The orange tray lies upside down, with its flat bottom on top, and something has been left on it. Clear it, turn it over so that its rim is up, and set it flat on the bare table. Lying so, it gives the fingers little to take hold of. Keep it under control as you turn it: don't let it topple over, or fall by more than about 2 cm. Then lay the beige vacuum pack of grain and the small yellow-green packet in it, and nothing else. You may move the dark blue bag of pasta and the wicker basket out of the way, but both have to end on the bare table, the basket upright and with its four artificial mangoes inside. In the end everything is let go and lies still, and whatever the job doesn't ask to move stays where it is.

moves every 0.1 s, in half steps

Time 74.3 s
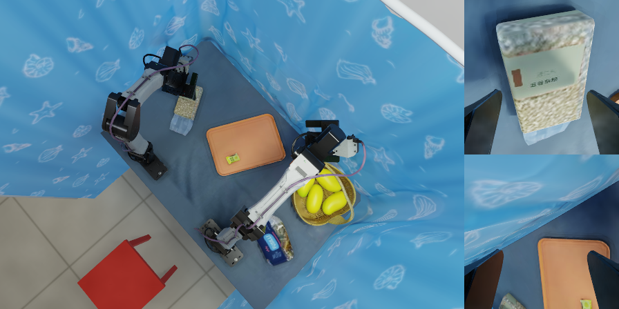C582 R574774307544575549513549414086 L454829362534593510589471465086

L514526478498500506500
L511526478496498510500
L507528482500494518500
L505530486502492525500
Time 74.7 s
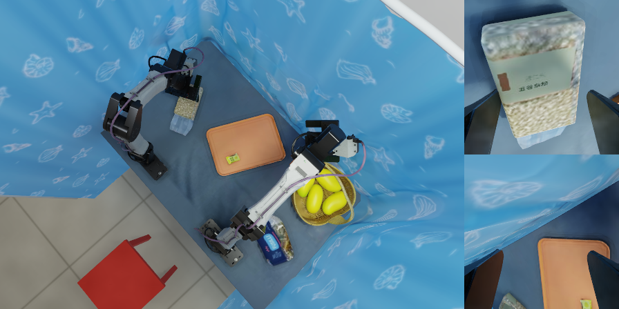C582 R574774307544575549513549414086 L456830361531594511590475464087

L502528486500492521500
L499530489500492524500
L497534492500488527500
L495534493500490527500
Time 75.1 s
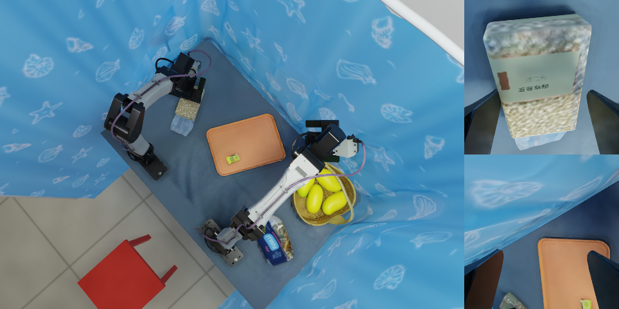C582 R574774307544575549513549414086 L458831360522596516592485465087

L494536495502488531500
L491536498504486535500
L491532498501488530500
L490526496497492521500
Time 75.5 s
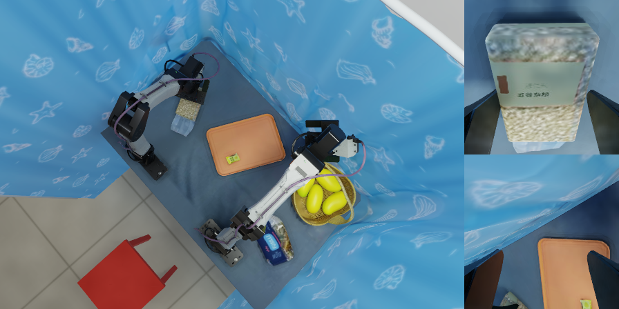C582 R574774307544575549513549414086 L459833360511597520594496467087

L486522495495492514500
L487522494495494512500
L485522493495496512500
L485522493495498512500
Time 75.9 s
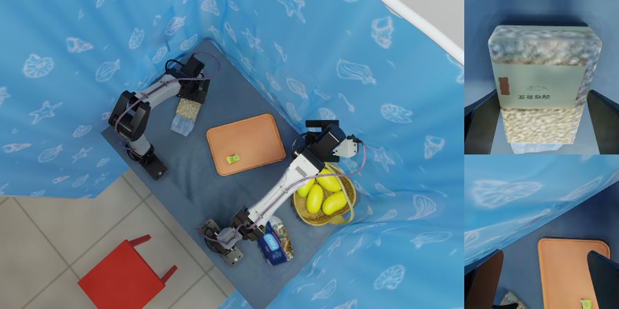C582 R574774307544575549513549414086 L459833360509597520595498469087

L487520494495498512500
L490514494495498509500
L491506495498500506500
L493502496
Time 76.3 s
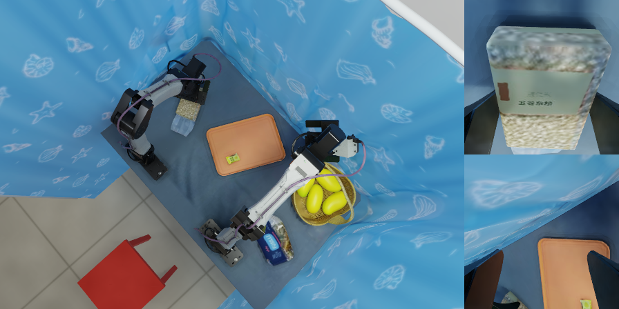C582 R574774307544575549513549414086 L458835360506598519595500470087

L493500496
L493500496
L493500496
L494500498
L495500496
L495500496
L495500496
hold
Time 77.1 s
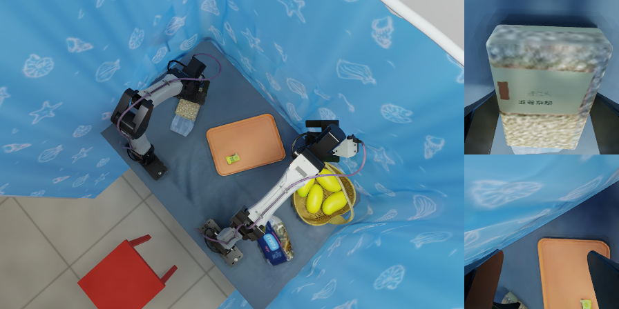C582 R574774307544575549513549414086 L458835360505598519595501470087

hold
hold
L500500500500500500460
L500500500500500500460
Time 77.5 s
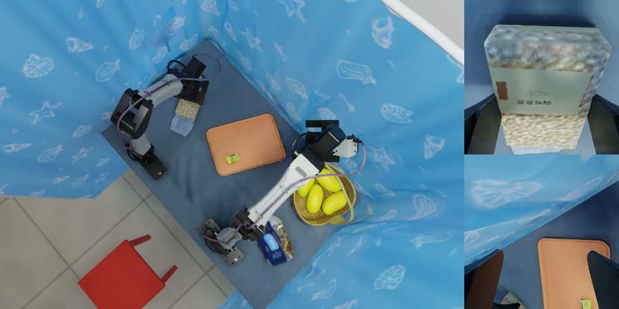C582 R574774307544575549513549414086 L458835360505598519595501470079

L500500500500500500460
L500500500500500500460
L500500500500500500460
L500500500500500500460
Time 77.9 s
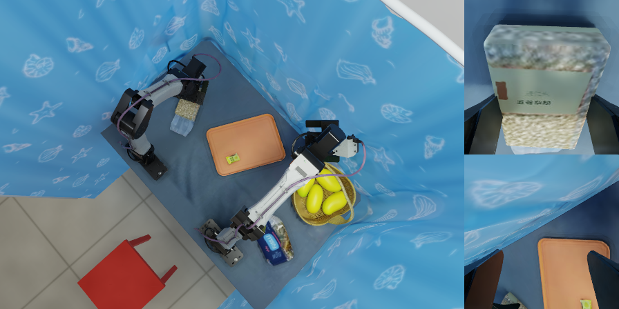C582 R574774307544575549513549414086 L458835360505598519595501470078

L500478500
L500456500
L500434500
L509414505
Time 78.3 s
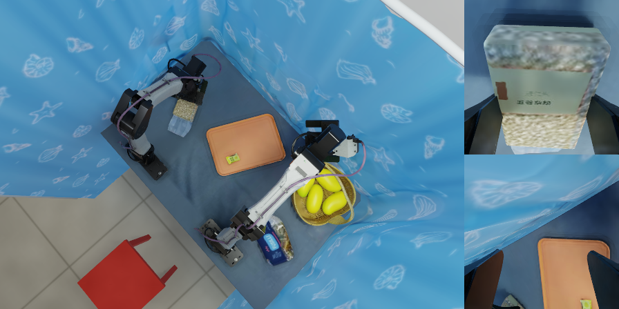C582 R574774307544575549513549414086 L456834358501599515595504470078

L539422494505512491490
L564434479506522490490
L581452465506530490490
L588462457504534490490
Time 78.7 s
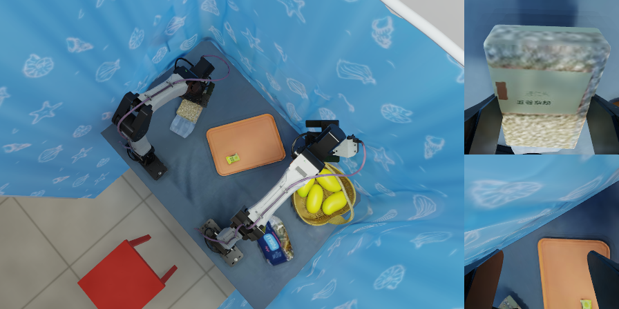C582 R574774307544575549513549414086 L462827355502599516592505461078

L588468463505532488490
L590472467505532488490
L591480465502534489490
L592486464499534492490
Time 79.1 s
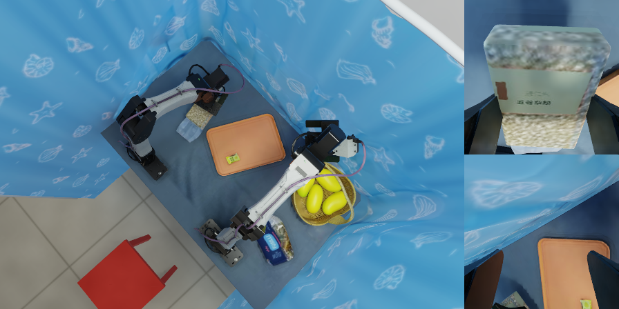C582 R574774307544575549513549414086 L476824347506598516583504444078

L592488461498534493490
L594488459498536493490
L595486458498536490490
L592488458498536490490
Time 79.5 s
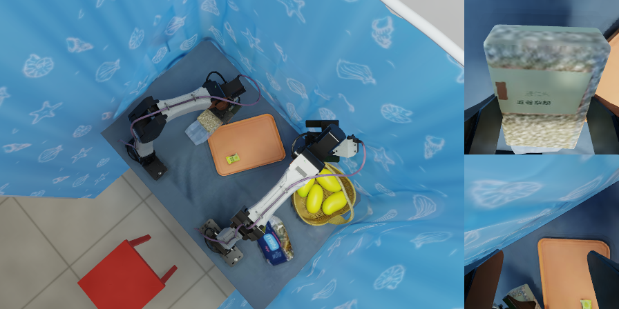C582 R574774307544575549513549414086 L489824341509598515571505430078

L592488455497536492490
L595488452497536492490
L593488451495536490490
L591488450494536492490
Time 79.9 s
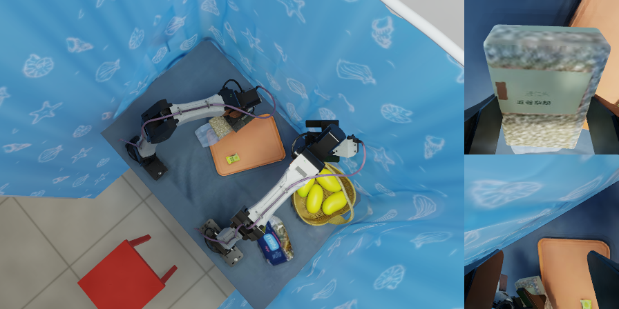C582 R574774307544575549513549414086 L501824335511598514559505420078

L590488448494538492490
L589490450494538492490
L588496447492538493490
L587502446492538493490
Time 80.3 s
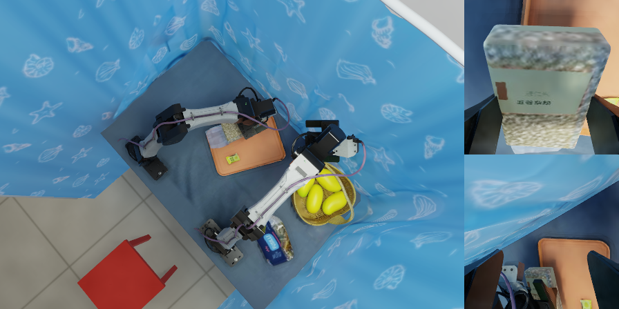C582 R574774307544575549513549414086 L513824329513598513544506410078

L566502457492530493490
L546514466492526493490
L532522475492526493490
L530524484492520493490
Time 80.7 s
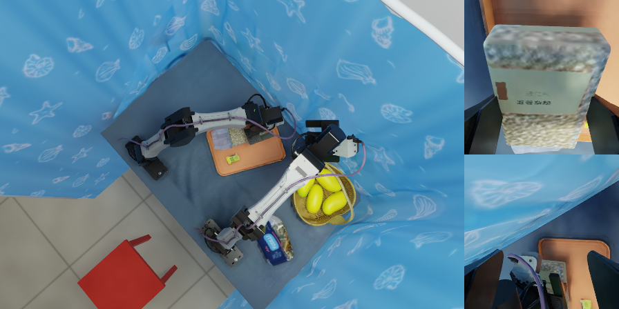C582 R574774307544575549513549414086 L520828324513599510531505405078

L529528488492514491490
L532526488492510488490
L532526488493506486490
L530526487493506486490
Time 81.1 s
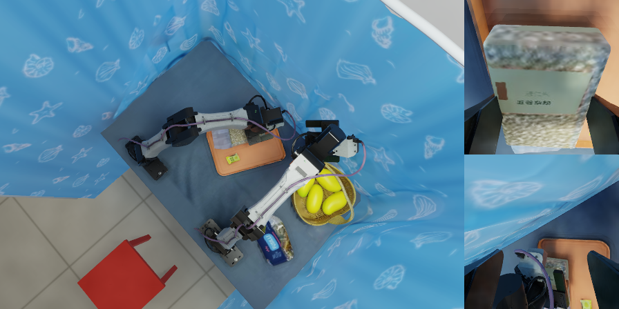C582 R574774307544575549513549414086 L520832324512599509528505404078

L527530487494506489490
L526526488494506489490
L527520487495506488490
L527514487495504488514
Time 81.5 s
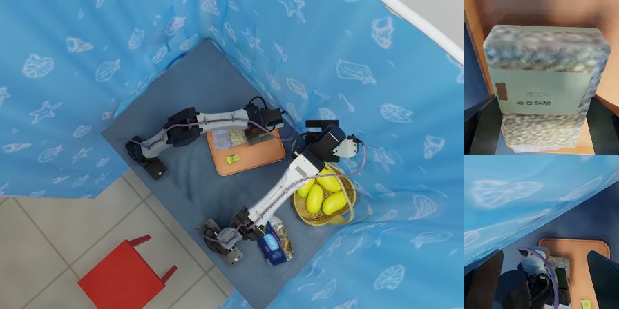C582 R574774307544575549513549414086 L520834324512599509528505404078

L523514486494504489510
L523512486494504489509
L523510486494504489500
L522510487494504489500
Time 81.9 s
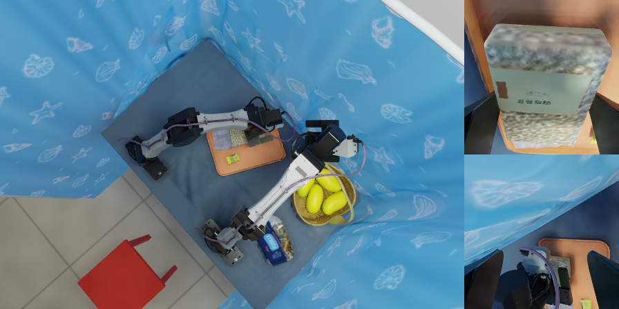C582 R574774307544575549513549414086 L520835324513599509528505404086

L522510487494504489500
L520486489494504492500
L518462489494504492500
L516434490495502493500
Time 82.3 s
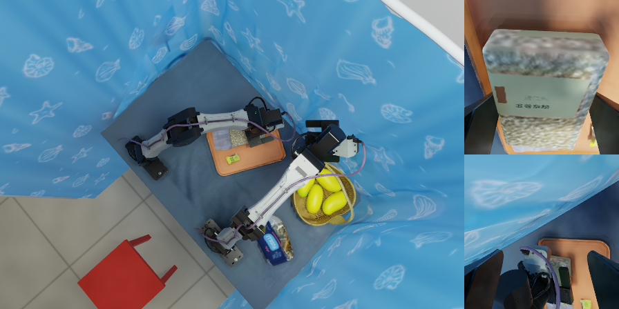C582 R574774307544575549513549414086 L522834324515599508527504404087

L518410492495502493500
L509382492497502495500
L497368492
L484360491
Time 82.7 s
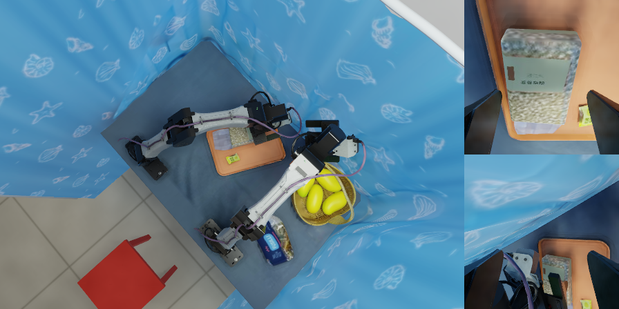C582 R574774307544575549513549414086 L527819324521597508527502404087

L475358492496500507500
L470404492496500510500
L461466490496500517500
L455518488492500525500
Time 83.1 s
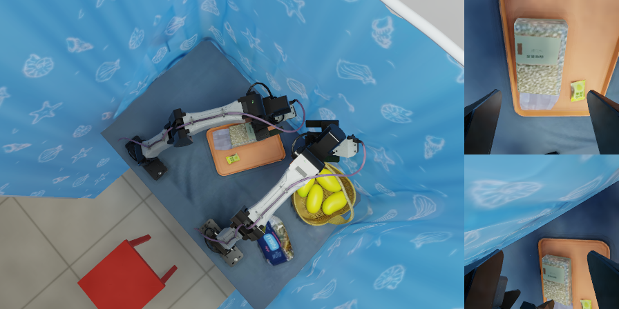C582 R574774307544575549513549414086 L528801324526596509527501404087

L468524491494500519500
L480516493497500513500
L486512495496500510500
L487510497498500509500
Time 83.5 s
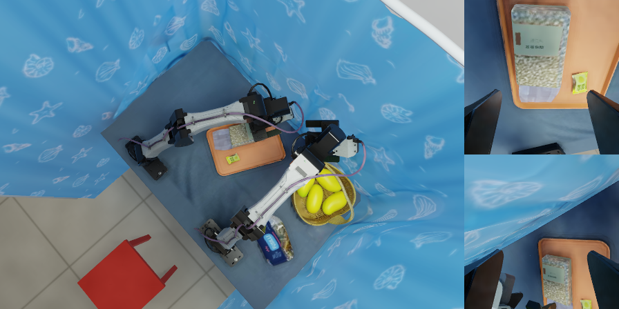C582 R574774307544575549513549414086 L525803323519598507526501404087

L494506498
hold
L503494500
L504492501
